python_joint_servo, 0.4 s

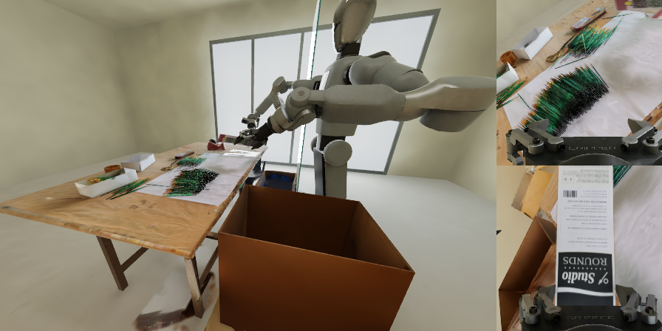R joints 33 46 -119 75 119 -22 -54, 494 -159 147, 4 85 -53, 40 -50 -77, 77. L joints 86 -26 -41 -113 -27 25 33, 510 283 212, 68 -46 -56, -70 -62 -34, 101. Camera 455 953 362, 4 -94 -34, -100 -5 0
right.servo_j([0.583, 0.805, -2.076, 1.306, 2.084, -0.391, -0.936])
right.gripper.move(0.077)
left.servo_j([1.504, -0.450, -0.721, -1.968, -0.474, 0.433, 0.570])
left.gripper.move(0.101)

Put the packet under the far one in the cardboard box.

right.servo_j([0.380, 0.926, -1.947, 1.114, 2.097, -0.344, -1.193])
right.gripper.move(0.066)
left.servo_j([1.299, -0.623, -0.559, -1.904, -0.762, 0.524, 0.522])
